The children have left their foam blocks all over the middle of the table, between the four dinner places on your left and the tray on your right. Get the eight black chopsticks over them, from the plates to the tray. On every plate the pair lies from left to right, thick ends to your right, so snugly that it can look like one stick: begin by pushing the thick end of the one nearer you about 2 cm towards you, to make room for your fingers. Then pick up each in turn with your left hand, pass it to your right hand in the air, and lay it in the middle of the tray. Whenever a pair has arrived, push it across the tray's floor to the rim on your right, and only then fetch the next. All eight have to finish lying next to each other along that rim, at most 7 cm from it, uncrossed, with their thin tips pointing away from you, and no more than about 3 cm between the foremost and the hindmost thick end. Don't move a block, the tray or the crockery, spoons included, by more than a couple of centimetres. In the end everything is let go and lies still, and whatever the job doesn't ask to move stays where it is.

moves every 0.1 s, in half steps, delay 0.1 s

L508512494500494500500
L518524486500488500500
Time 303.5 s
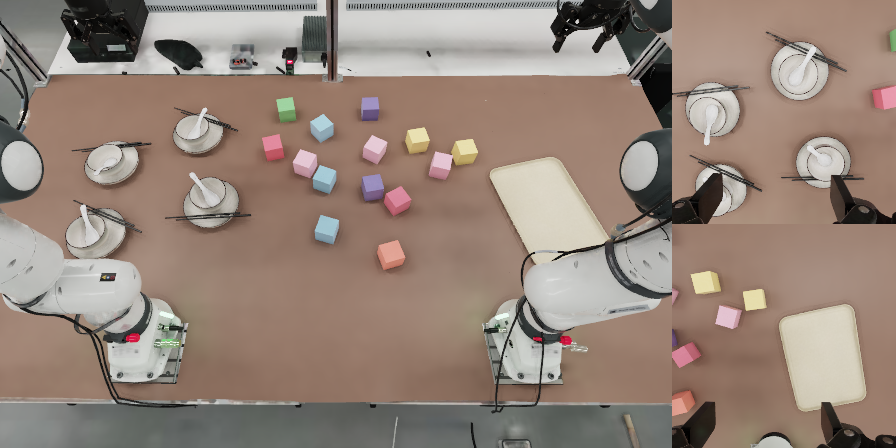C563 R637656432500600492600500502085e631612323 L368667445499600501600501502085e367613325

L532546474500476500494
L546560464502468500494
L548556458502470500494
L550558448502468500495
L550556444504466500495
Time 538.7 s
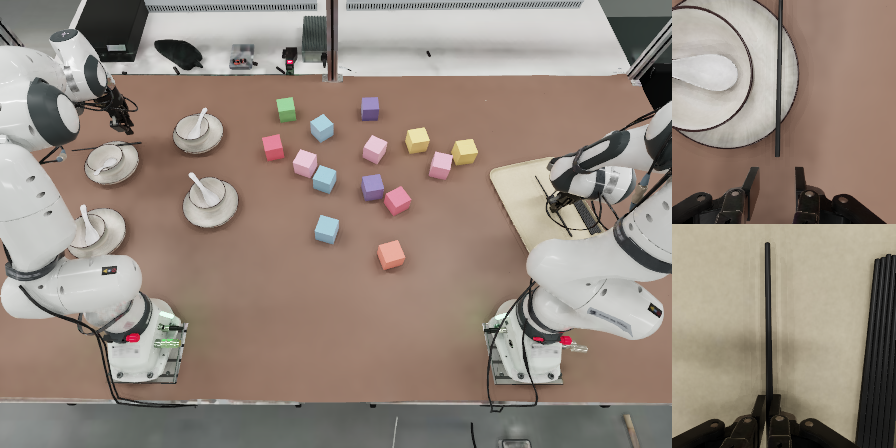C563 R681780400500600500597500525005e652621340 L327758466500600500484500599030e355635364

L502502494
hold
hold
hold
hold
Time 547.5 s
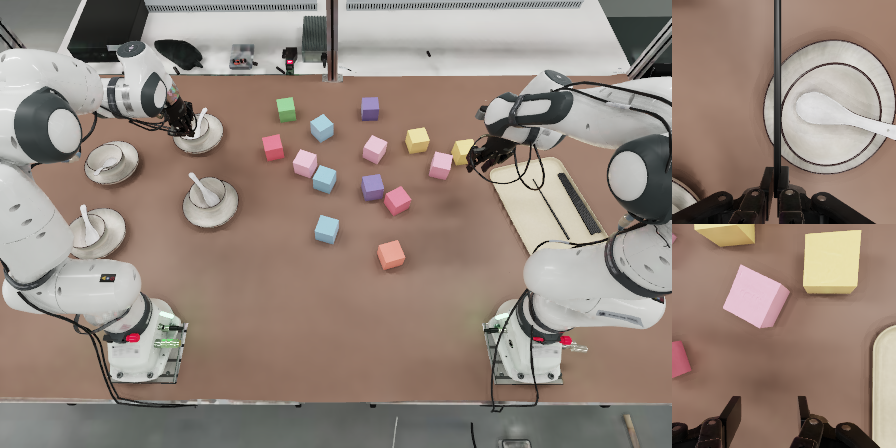C563 R608748418478597497596522518048e626612324 L383753456506599510529489595005e368623350

R438508530496508508500 L558496486510522504494
R436508530496508508500 L564496484510522504494
R434508532496508508500 L568496484510524502494
R426506534496508510500 L578496482512526502494
R436508532496506508500 L562496486510520502494
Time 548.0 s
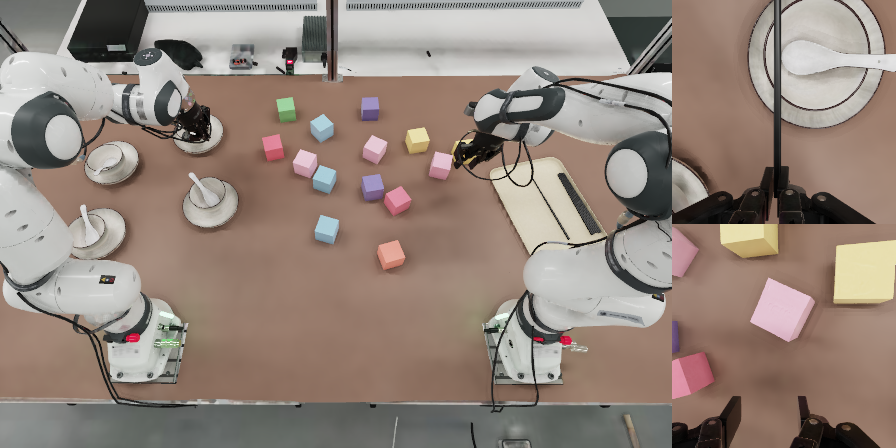C563 R598748420474596497595526516048e626613327 L397753452509599513542485590005e370622348

R434508532496508508500 L566496484510522502494
R432508534496508508500 L570496484510524500494
R426508536496508508500 L582494482512526500494
R436508532498508508500 L566494488510520500494
R434510534498508508500 L570494486510520500494
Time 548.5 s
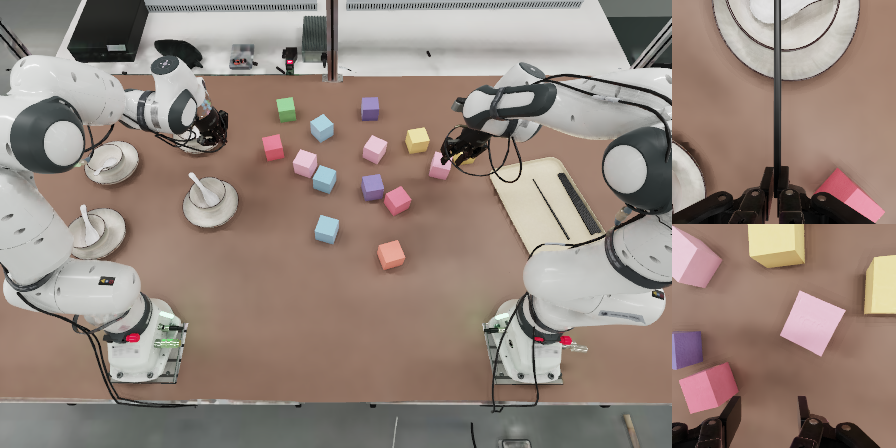C563 R588747423470595496594530515048e626614330 L411753448512598515554481582005e373621347

R432510534498508508500 L574494484510522498494
R426508538498508508500 L584494482510526498494
R436510534498508508500 L568496486508520498494
R434510536498508508500 L572496486508520496494
R432510536498510508500 L578498488508522496494
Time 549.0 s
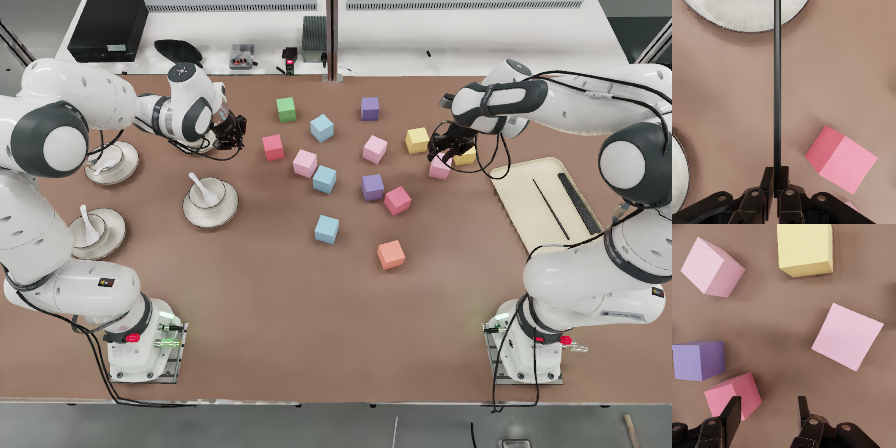C563 R578746425467594496593533513048e625615334 L425753444516597516565477573005e375621346

R424510538498510510500 L588498486510524494494
R434510534498508508500 L576500490508518494494
R432510534498508508500 L580504488506520494494
R430510536498508508500 L586506488506520494494
R424508538498510510500 L596508488506524492494
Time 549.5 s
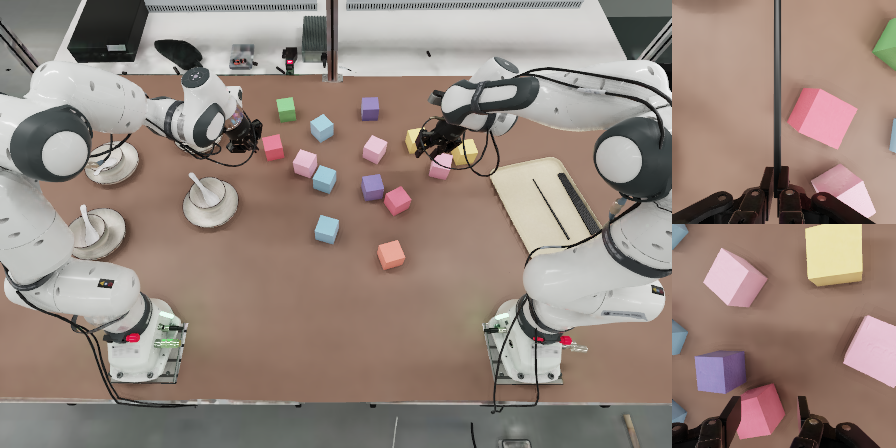C563 R568745428464593496592537512048e625617338 L438752439520597517574474562005e378621345

R436510534498508508500 L582510494506518492494
R434510534498508508500 L588512496506520492494
R430510536498510508500 L592512498506520492494
R422510538498510508500 L606512498506524490494
R434512534498508508500 L592510504504518490494
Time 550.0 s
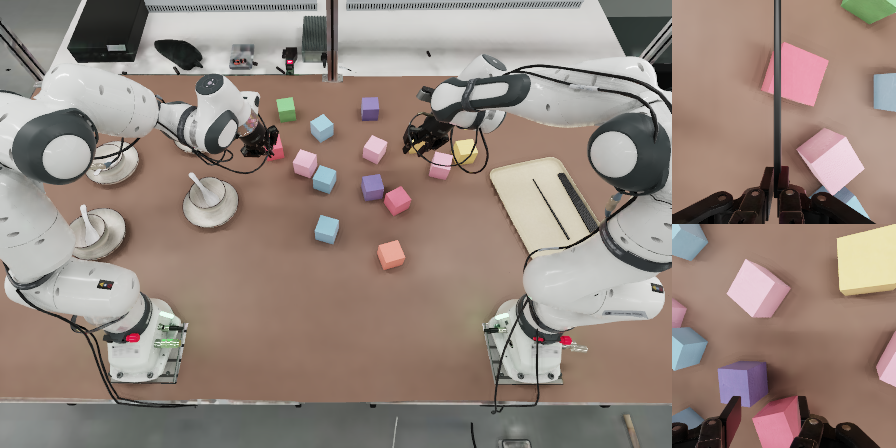C563 R559744431460592496591540510048e624619342 L451751434525596516581471550006e380622346

R432512534498508508500 L596510504504520490494
R432512536498508508500 L600510502504522490494
R424510538498510508500 L610510500504524490494
R434512534498508506500 L594510504502518490494
R432512536498508508500 L598512502502518490494
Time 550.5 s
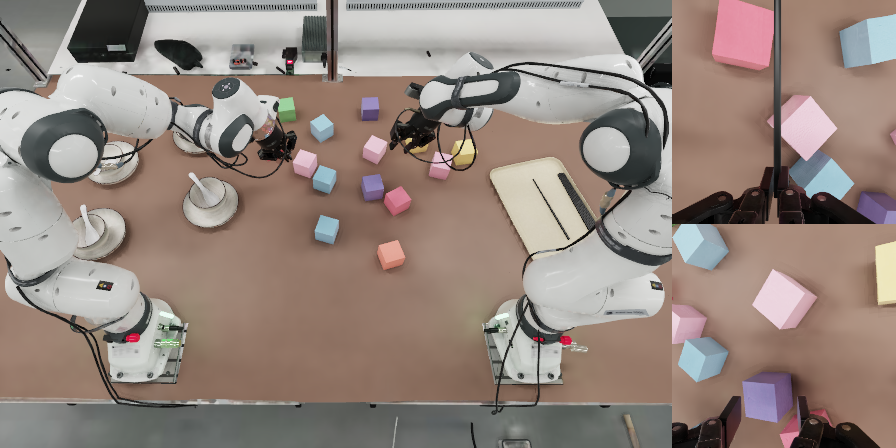C563 R548744434456590497590544508048e623621347 L465751430530594514587467538006e382624349

R432514536498508508500 L600512502502520490494e532534538
R426512540498510508500 L610512498504524488494
R436514536498508506500 L596510502502520490494
R434514536498508506500 L598512500502520490494
R432514536498508506500 L602510500502520490494
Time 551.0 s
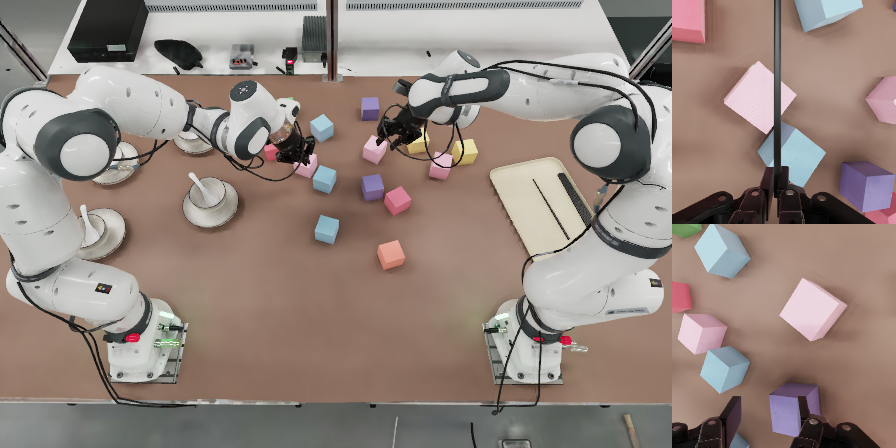C563 R538743437453588497588548506048e621624351 L480751426535593510590463525006e386627352

R428514538498508506500 L610510496502524488494
R440516536498508504500 L594512500500518490494
R436518538500508504500 L598514498500520490494
R432518540500508504500 L600514498500520492494
R428518542500508504500 L604514494498522492494
